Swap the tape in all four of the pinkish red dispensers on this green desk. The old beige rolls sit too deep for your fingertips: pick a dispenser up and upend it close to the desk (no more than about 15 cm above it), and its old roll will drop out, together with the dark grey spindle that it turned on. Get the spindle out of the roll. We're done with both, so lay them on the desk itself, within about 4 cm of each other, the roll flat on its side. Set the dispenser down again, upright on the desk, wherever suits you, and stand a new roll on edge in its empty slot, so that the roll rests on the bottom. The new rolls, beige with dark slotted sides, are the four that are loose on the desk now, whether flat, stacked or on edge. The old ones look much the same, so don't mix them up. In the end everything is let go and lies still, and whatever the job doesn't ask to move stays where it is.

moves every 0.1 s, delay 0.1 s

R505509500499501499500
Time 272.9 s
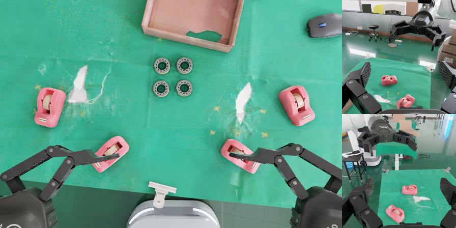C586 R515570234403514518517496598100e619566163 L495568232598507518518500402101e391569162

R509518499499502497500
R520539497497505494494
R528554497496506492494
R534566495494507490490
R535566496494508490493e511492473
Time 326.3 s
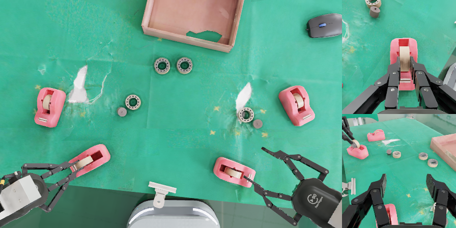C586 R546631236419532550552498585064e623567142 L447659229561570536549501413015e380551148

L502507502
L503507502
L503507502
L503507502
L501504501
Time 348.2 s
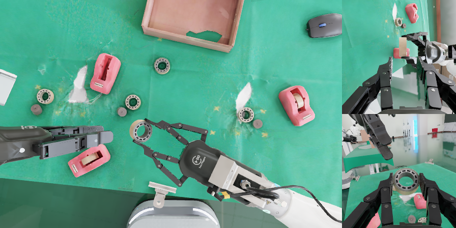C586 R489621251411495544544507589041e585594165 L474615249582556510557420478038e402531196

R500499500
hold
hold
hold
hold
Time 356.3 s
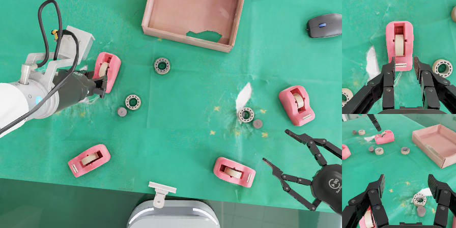C586 R558630246429540559564500577070e626561140 L458654283515593533592499462031e430520209

R554535519493518494508 L484477482516514484518
R553535519493518494505 L481480481516512484513
R551533518494517494500 L478484477516510484518
R548532517495516495500 L476489472515510484512
R534523513497512497500 L476493467516510484512e466565426
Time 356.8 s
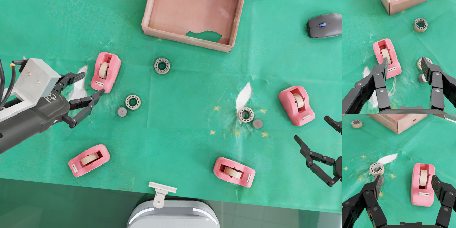C586 R585648256455554571584500554078e627560137 L459640276549572548574494433056e391534183

R520515509498508498500 L479490465518511483506e483560439
R509505505500503499500 L481487464521512482500e496557454
R502501503 L481484465523511482500e510558473
R500499502 L486484472520508484500e516549488
R499499502 L494488478514505488500e520540501
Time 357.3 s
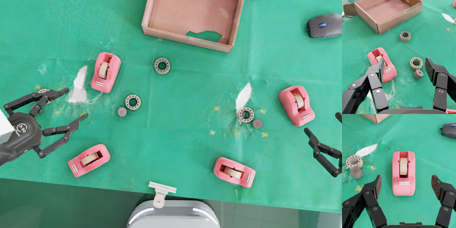C586 R593653258463556574589499546078e626562137 L452634265571545554560502420064e386556165

L504497487504502493500
L507499496500501497500
hold
L499499501
L499499501
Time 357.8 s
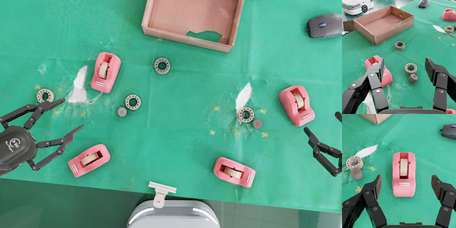C586 R593653259463556574589499546078e625563138 L452633260576535554557503418064e390565165

L499499501
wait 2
R498504503
R496509506
R491518512500500500493
R487525518500500500493
R488516513500500501495
R489512512
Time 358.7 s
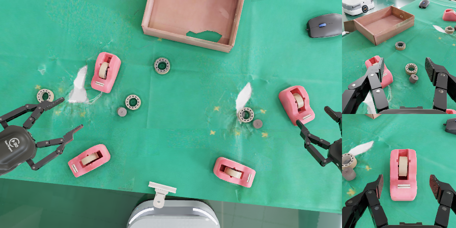C586 R591661263463557574589498546073e621569142 L452632260576535555557503418064e390565165

R493516513
R490519514
R488516514
R492511510
R493507506
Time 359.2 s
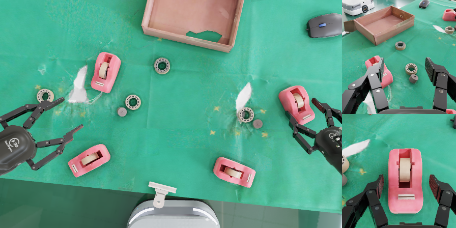C586 R588669269463557574589499545073e615576149 L452632260576535555557503418064e390565165

R496503503500500500462
R498501501500500500462
R500500500500500500472
R500500500500500500484
R500500500500500500484
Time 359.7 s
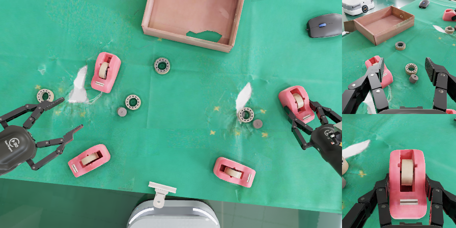C586 R586670270463556574589499546052e614577151 L452632260576535555557503418064e390565165

R500500500500500500484
R500494500
R500489500
R502478499
R504470499
R505473499
R507482499
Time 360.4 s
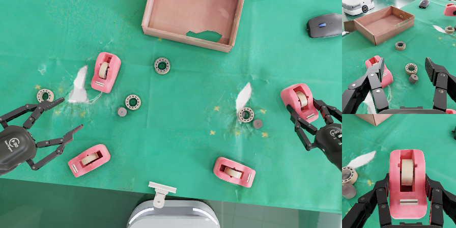C586 R585661270462556574589500546052e619572148 L452632260576535555557503418064e390565165

R504493498
R502497499
hold
hold
hold
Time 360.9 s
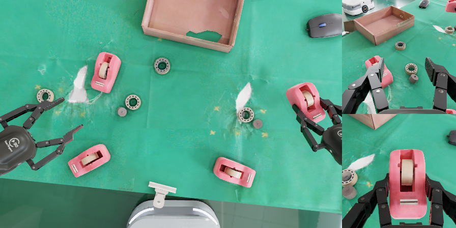C586 R586658270463556574589499546052e621569147 L452632260576535555557503418064e390565165

R498499499499504505490
R496499498498507510490
R492498495496514521490
R489496493494520531490
R486498490493522537490
R484498489493522540490
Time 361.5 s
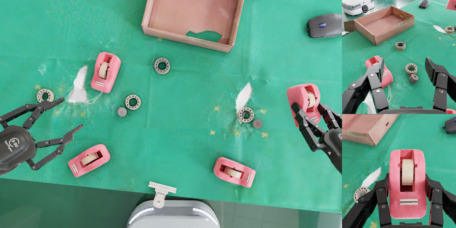C586 R585656269463549579592532523052e619573142 L452632260576535555557503418064e390565165

R484497489492521542490
R484496489492520542490
R485495491493518543490
R485496491493516544490
R486498492491515543490
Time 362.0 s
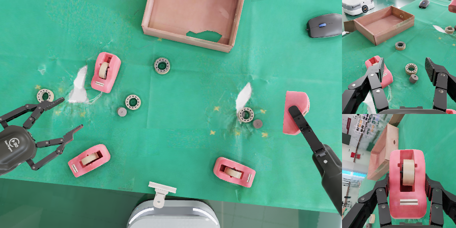C586 R578656263462532587545588487052e611582135 L452632260576535555557503418064e390565165

R487496495490514543490
R492500497488513544490
R495503498486512544490
R496502502486511541490
R498502503486510539490
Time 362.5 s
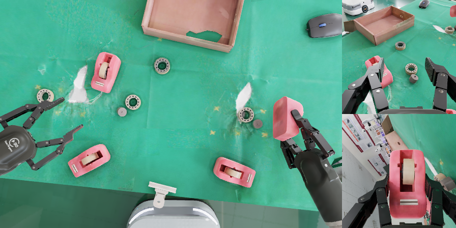C586 R573658259463523590464586463052e605587136 L452632260576535555557503418064e390565165

R499502502490507528490
R499500502495504517490
R499499502498502508490
R499498502
R499497502
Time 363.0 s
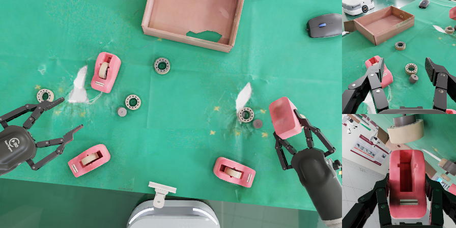C586 R571660259463522590433561457052e604588139 L452632260576535555557503418064e390565165

R500499501
R499492499503498493490
R497484499506496486490
R493477500510492472490
R490476501513489460490e515485472
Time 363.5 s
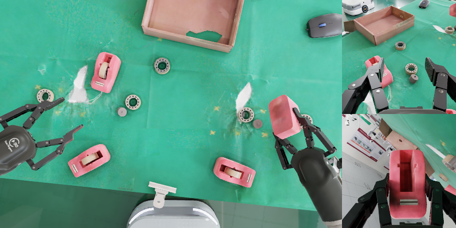C586 R570655260462522590446574459052e606586137 L452632260576535555557503418064e390565165

R482491507513485456490e508491489
R477511512511482454490
R472516518511479455490
R472509522513478456490
R473511522514476457490
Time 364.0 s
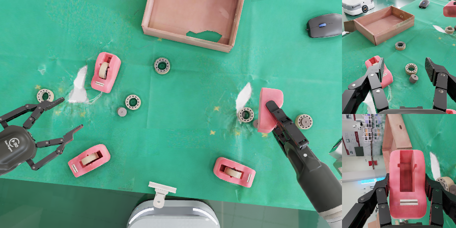C586 R560655266456534583528593477052e610583137 L452632260576535555557503418064e390565165

R471511522515475458490
R473510525517473458490
R472509525517472459490
R471509525517471461490
R472508526518469462490
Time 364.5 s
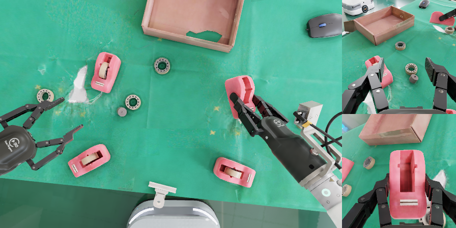C586 R546661275450549571584547527052e610580155 L452632260576535555557503418064e390565165

R475509524517471468490
R476507523516474473490
R483512513509485485490
R489514505503495496490
R496513500
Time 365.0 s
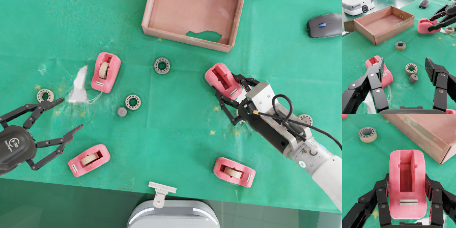C586 R536667285447556563576498565052e603579172 L452632260576535555557503418064e390565165

R495510498
R496504500
R498501501
hold
hold
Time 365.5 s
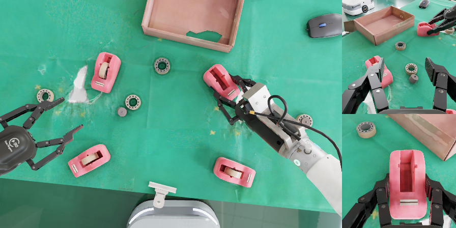C586 R536670284447556563576499565052e600581172 L452632260576535555557503418064e390565165

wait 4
R500500500500500500523
R501500500500500500523
R501496498500500500521
R502491497500500500507
R506478495
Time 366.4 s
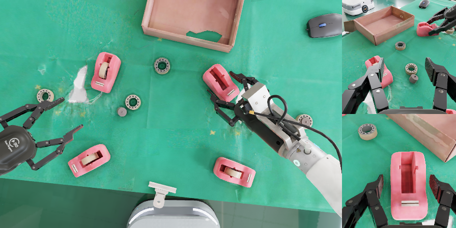C586 R535669284446556563576500565074e602580172 L452632260576535555557503418064e390565165

R511467494
R532470489499500497500
R552482481497500495500
R566493476496501494500
R566496473496501494500
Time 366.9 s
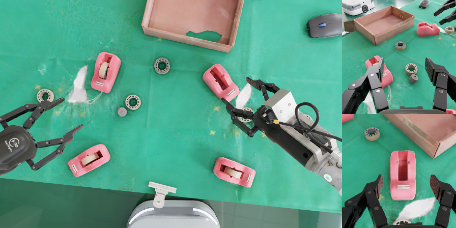C586 R546658277447559561575501566075e615567168 L452632260576535555557503418064e390565165

R566498471495501494493
R565499469494500495493
R566498470495500495492
R566498471495501495500
R561499470494501495500
